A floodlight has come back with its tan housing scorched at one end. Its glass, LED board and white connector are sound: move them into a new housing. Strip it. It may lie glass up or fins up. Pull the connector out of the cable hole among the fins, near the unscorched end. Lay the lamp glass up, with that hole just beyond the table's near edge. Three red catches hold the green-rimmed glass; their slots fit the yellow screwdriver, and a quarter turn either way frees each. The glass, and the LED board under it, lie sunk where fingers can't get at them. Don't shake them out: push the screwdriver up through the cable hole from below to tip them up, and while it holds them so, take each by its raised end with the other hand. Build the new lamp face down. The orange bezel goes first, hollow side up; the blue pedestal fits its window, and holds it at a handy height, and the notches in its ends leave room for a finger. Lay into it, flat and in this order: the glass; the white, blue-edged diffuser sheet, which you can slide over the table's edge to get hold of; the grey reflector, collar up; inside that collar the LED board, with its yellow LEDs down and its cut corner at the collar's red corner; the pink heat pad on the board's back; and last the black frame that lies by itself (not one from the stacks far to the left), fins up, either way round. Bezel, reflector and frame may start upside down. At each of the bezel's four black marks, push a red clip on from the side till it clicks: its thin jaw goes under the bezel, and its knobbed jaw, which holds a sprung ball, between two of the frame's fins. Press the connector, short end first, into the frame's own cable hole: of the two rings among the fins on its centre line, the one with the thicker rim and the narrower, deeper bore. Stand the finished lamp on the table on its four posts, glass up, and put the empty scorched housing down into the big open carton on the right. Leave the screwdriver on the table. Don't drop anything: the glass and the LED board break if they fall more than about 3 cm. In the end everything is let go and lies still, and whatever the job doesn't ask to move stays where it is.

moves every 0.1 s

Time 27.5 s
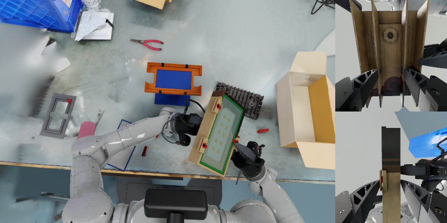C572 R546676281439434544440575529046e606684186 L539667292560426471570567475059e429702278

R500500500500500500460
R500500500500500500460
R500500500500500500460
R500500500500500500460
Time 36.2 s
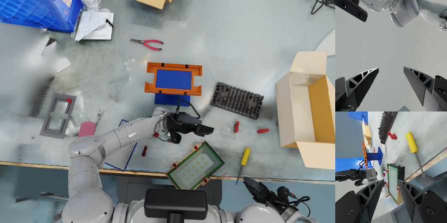C572 R573725255445553565532585458034e586637163 L531676296560425471570566475072e426702278

R539480528478484475500
R532489527479483475500
R523501527480483475500
R520510528481483474500e541475568
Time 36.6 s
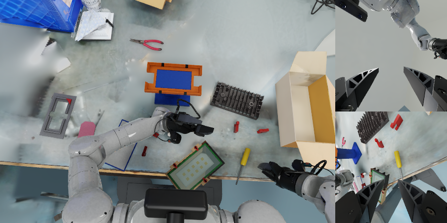C572 R588723265461586531567550445034e602626181 L531676296560425471570566475072e426702278

R508527528483483474500e543492576
R499540528484484474500
R485545523487487479500
R479545521491489484500
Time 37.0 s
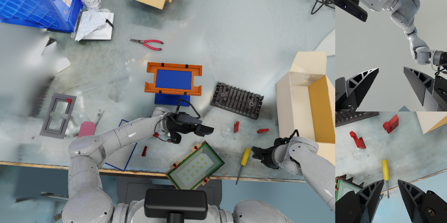C572 R590739274492600505588509453034e619632208 L531676296560425471570566475072e426702278

R480536514494492490500
R483526511496495494500
R491512506498498498500
R494504503
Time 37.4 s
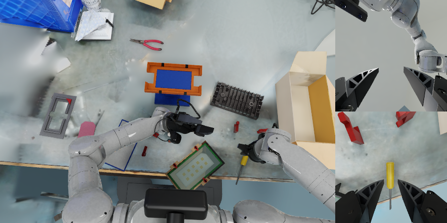C572 R585747278500600499591500458034e624649220 L531676296560425471570566475072e426702278

hold
hold
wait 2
R499507500
R499514500
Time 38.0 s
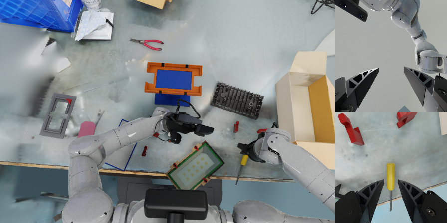C572 R585748279500600500591500458034e624650220 L531676296560425471570566475072e426702278

R499518499
R499517499
R499513499
R499510499
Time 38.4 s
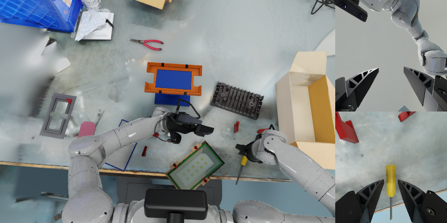C572 R585755279500600499591500458034e624654222 L531676296560425471570566475072e426702278

R500508499
R500508499
R500505499500500500465
R499503499500500500465
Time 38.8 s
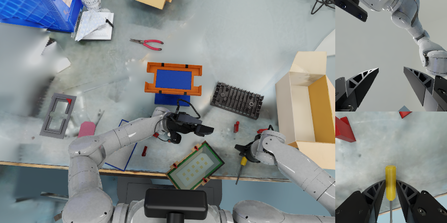C572 R585757279499600499591500458021e624655222 L531676296560425471570566475072e426701277

R500501499500500500478
R500501499500500500479
R500501499500500500479
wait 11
R500494499 L492499501500499505464
R500487499 L485499501500497509464
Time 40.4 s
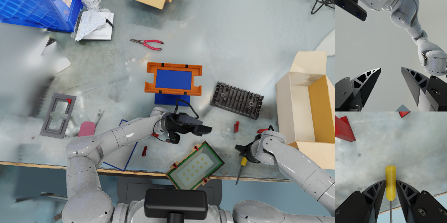C572 R585756278499600499591500458022e624653221 L530676296564428472567570475051e422699277

R499474501502498501490 L473500503501495515476
R497465504503496503490 L466500503502495520494
R494469505506490508490 L463503505502493526500
R492477507509485512490 L466505505502492529500
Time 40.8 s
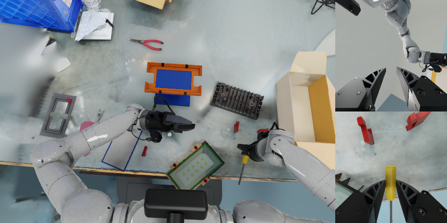C572 R582745280490599505594511468022e623644217 L518678298585452476544588482036e401686270

R490480506510481514490 L474510504502492531500e453443474
R485479509512478517490 L481513504503492532500e464448474
R480481512515477517490 L490515504503492532500
R479483513516476515490 L495516505503492532500
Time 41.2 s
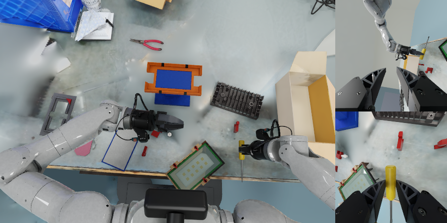C572 R576738284466593516594534500022e621637211 L512684300598491485507599487036e388669262

R473487514517474513490 L503518503503492531500
R471489517518474512490 L508519503503492531500
R466491517518473510490 L519523500502494530500
R466491519518472507490 L528524499503494530500
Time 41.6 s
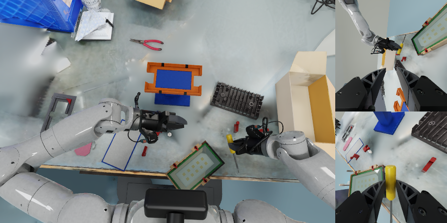C572 R562733291443580520576541551022e623643214 L516697303591542500458590488036e388661264

R465490519518471505490 L536523496502496525500e529508547
R466489519518470504490 L538520494502498521500e537512551
R469486516517469503490 L531517494500499514500
R471484516516469502490 L524511494500500509500
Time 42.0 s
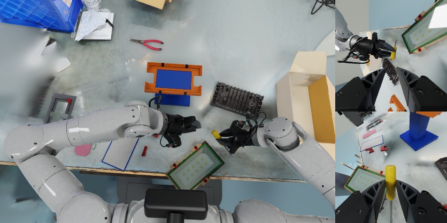C572 R550729296433574510543527586022e624656223 L528705302576565505436576487036e400664280

R475480514515469501490 L512506499500499505500
R477477512514468501490 L505501498
R483477510511472500490
R486478508509476500490
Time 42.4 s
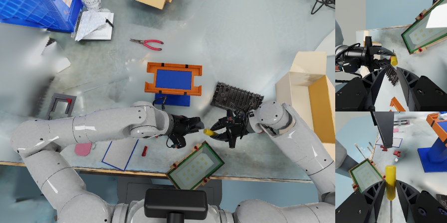C572 R542722299433574492501512599022e622667235 L530706301574567506434574488036e403664283

R490483507507483500490
R493487506505489500490
R497493503503495500490
R498497502
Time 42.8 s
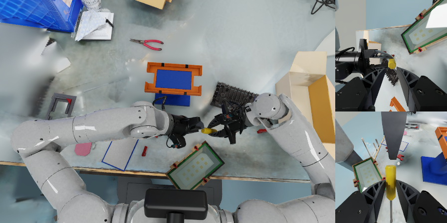C572 R540718301435575487488506599022e620670241 L530706301574567506434574487036e403664283

hold
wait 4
L505506498
L509511497
L513513497
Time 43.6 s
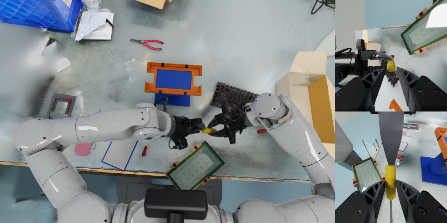C572 R540718301435575488488505599022e620670241 L532708301574567506434574487036e404664284

L514513499
L511510500
L508507499
L506505500
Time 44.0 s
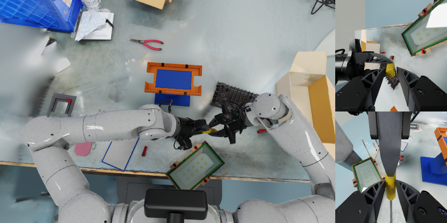C572 R540718301435575488488505599022e620670241 L536712301574567506434574487036e408667287

L506505500
L504503500501500500464
L502502500501500500464
L501500499500500500477
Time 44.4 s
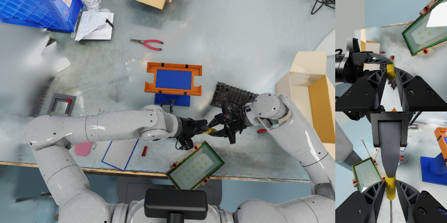C572 R540718301435575488488505599022e620670241 L537713301574567507434574488022e409667287

L501501499500500500479
L501500499500500500479
L501500499500500499478
hold
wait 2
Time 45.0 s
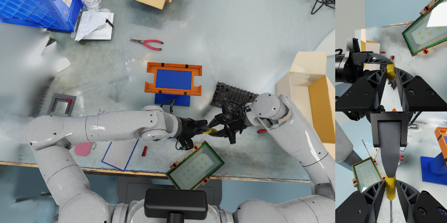C572 R540718301435575488488505599022e620670241 L537713301574567507434574488022e409667287

hold
R500499500500500501514
R500499500500500501513
R500500500500500500511
hold
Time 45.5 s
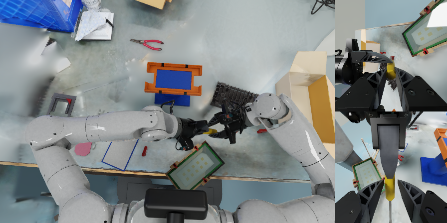C572 R540717301434574488488505599033e621669240 L537714301574567507434574488022e409668287

hold
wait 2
R507493501
R513486503
R516481506
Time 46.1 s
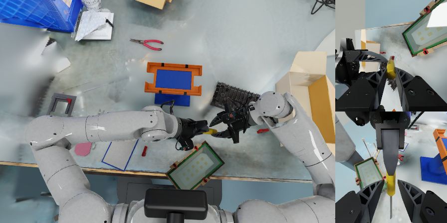C572 R543714301435575487487506599033e621668240 L537714301574567507434574488022e409668287

R516481506
R510489504
R504496503
hold
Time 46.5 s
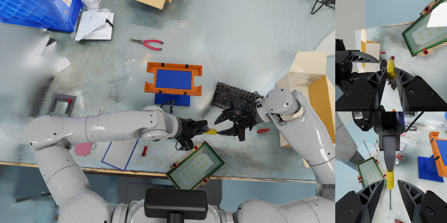C572 R546711302435575488487505599033e621667239 L537714301574567507434574488022e409668287

hold
R507500495500503502522 L497495498498498504490
R514500490501505503522 L494489497496496507490
R527504479502510504513 L493480493494492511490
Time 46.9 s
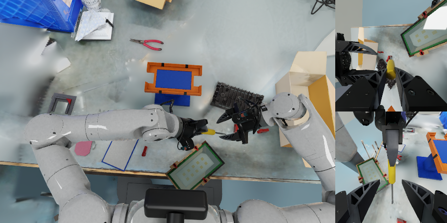C572 R549710299431572493492503600054e623661231 L535712300568573507429568480022e411664289

R534505472503514505500 L489477491492489514490
R541513459502521506500 L487477486491488518490
R539520449503525509500 L484481486489486521490
R528530439502529511500 L485488486489486521490e533471518
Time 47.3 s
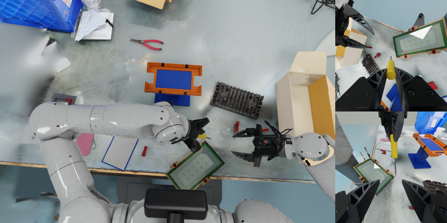C572 R562715284424562520522495597054e619636205 L527705295543590506420541456022e420655295

R515535437502531512500 L485495488489485520490
R498538437502529513500e480480469 L488504488490488517490
R487540440502528513500e493504480 L491509491493491514490
R472539449503525513500 L495514495496495509490e514481503
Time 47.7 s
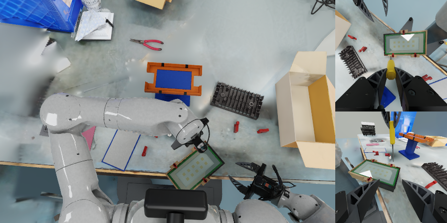C572 R561731262430546555559493580054e613629194 L523707291521598500422517439022e430647299

R464538454502522512500 L500516497498498504490e508485501
R462532464501517510500 L499510501
R465529471500513508500 L499504500
R473521480500508506500
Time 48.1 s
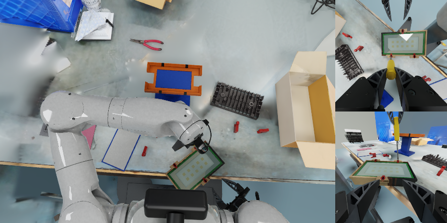C572 R548742250441536572577498564054e618645196 L522710291519598499423515438022e431644299

R480515484500504504500e505533504 Le501486498
R490508492e500516496 Le501486498
R497503497 L499499502
hold
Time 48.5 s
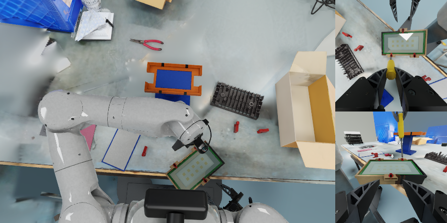C572 R543745247442534574578500562054e619652197 L522710291519598500423515438022e431641298

hold
hold
hold
hold
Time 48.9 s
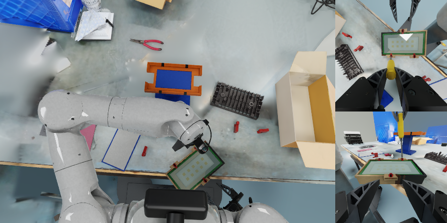C572 R544745247442534574578500562054e619652196 L522710291519598499423514438022e432641298

hold
hold
hold
R496502505
R492504510
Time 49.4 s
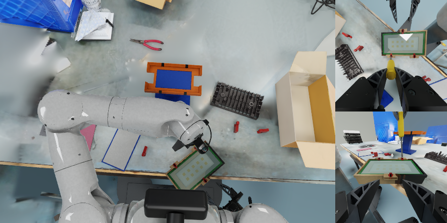C572 R543746248442535574579500562054e619653197 L522710291519598499423514438022e432641298

R490504512
R489502511
R491502508
R493501506
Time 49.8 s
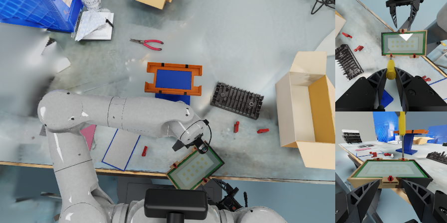C572 R540748252442535574579500562054e620657198 L522710290519598499423514438022e432641298

R494501505
R495501505
R496500504500501501460
R498499502500501501460
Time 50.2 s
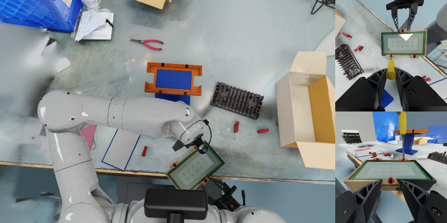C572 R539748254442534574579500562042e620659197 L522710290519598499423514438022e432641298

R499499500500500501460
R499500500500500500460
R499499500500500500460
hold
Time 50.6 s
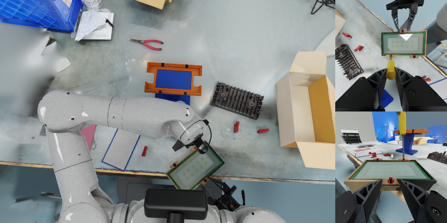C572 R539748254442534574579500561042e619659197 L522710290519598499423514438022e432641298

hold
hold
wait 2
L500501500500502501490
L501502500500504501490
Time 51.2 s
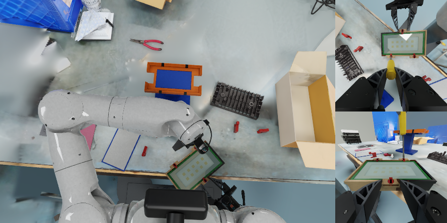C572 R538748254442534574579500562042e619659197 L523711290519598499422514440022e432640298

L501502500
hold
L500502500e501491498
L500502500e501490498
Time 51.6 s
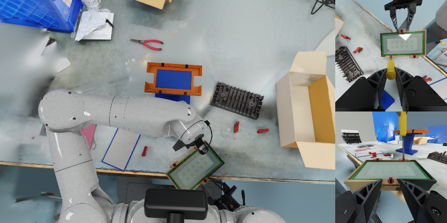C572 R538748254442534574579500562042e619659197 L523711290518598498421514441022e433639298

L499501502
L500501501
L501502500
L501503500
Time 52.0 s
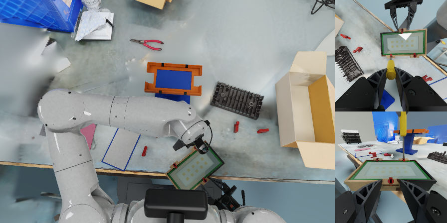C572 R538748254442534574579500562042e619659197 L523712291518598499421514441022e433638298

L500504500
L500504500
L500504500e501497499
L500504500e501496499
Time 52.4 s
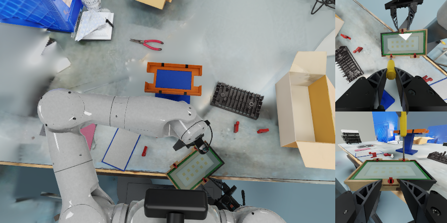C572 R538748254442534574579500562042e619659197 L523712291518598498421514441022e433638298

L500504500
L500504500
L500504500
L499504500
L499504500
L500504500
L500504500
L499504500
L499504500
L499504500
L500504500
L499500500
L498497500
L498498500
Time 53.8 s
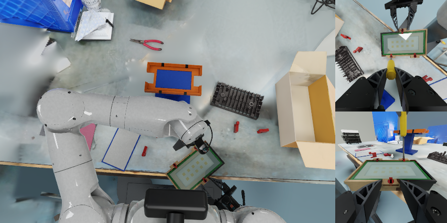C572 R538748254442534574579500562042e619659197 L523712291518598499421514441022e433637298

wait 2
L499501500
L500502500
L500503500
L500503500
L500503500
L500505500
L500506500
L500506500e500497499
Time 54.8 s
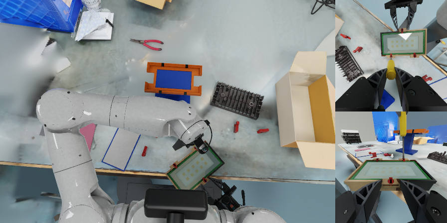C572 R538748254442534574579500562042e619659197 L523712291518598499421514441022e433636298

L500506500e500497499
L499505499
L499505499
L499505499
L499505499
L499505499
L499505499
L499505499
L499505499
L499505499
L499505499
L499505499
L499501498
L499497498
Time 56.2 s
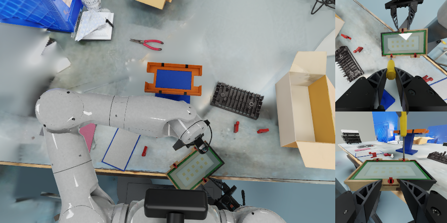C572 R538748254442534574579500562042e619659197 L523712291519598499421514441022e433635297

L499498498
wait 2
L500501500
L500502500
L500503500
L500503500
L500503500
L500505500
L500506500
L500506500e500498499
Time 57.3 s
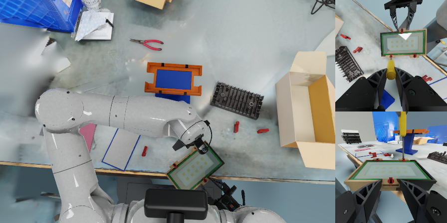C572 R538748254442534574579500562042e619659197 L523711290518598499421514441022e433635297

L500505500e500497499
L500500500
hold
hold
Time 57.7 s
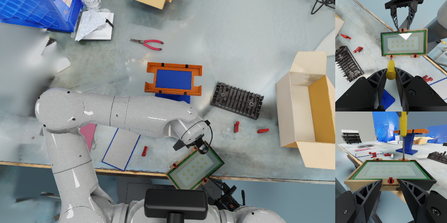C572 R538748254442534574579500562042e619659197 L523712291518598499421514441022e433634297

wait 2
L499499498
L499498497
L500498498
L500499498
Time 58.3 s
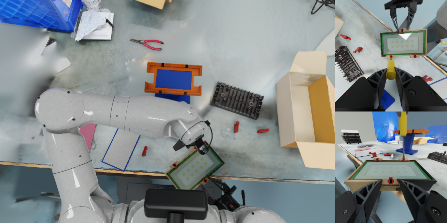C572 R538748254442534574579500562042e619659197 L523712290518598499421514441022e433634297

L500500499
L500501499
hold
L500502499
L499502499
L499502499
L499504499
L499505499e500497499
L499505499e500496499
L499505500
L499505500
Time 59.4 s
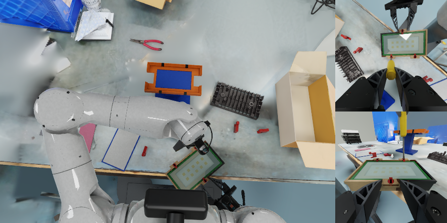C572 R538748254442534574579500562042e619659197 L523712290519598499421514441022e434633297

L499505500
L499505500
L499505500
L499505499
L499505499
L499505500
L499505500
L498505500
L498505499
L499505500
L498502500
L497498499500500500490
L498499499
hold
L499500500
